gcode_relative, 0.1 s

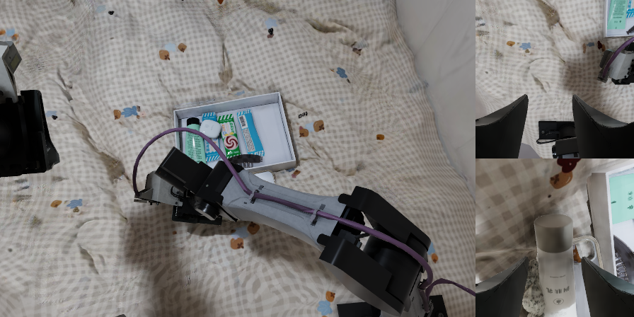R 268 85 39, 20 29 -93, 97 -19 15, 56. L 278 305 341, 49 0 -87, -1 -100 -1, 47. Camera 67 27 810, 36 -2 -93, -9 -100 -2

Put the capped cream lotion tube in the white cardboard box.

T1 G91 G1 X-0.1 Y-0.2 Z-3.0 A0.0 B0.0 C0.0 S55.0
T2 G91 G1 X0.0 Y0.0 Z0.0 A0.0 B0.0 C0.0 S46.3
